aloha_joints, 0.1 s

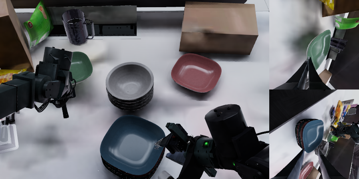R joints 31 75 41 -11 -20 -110, 274 -67 125, 38 65 -66, 32 58 75, 40. L joints -19 116 80 -14 -16 -109, 511 195 71, 66 8 -75, 74 11 66, 3. Camera 7 0 708, 60 0 -80, -3 -100 -2
[-0.327, 2.027, 1.390, -0.239, -0.287, -1.900, 0.03, 0.543, 1.306, 0.720, -0.186, -0.350, -1.920, 0.45]

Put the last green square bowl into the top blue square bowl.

[-0.336, 1.979, 1.366, -0.248, -0.278, -1.883, 0.00, 0.485, 1.336, 0.738, -0.192, -0.384, -1.962, 0.45]
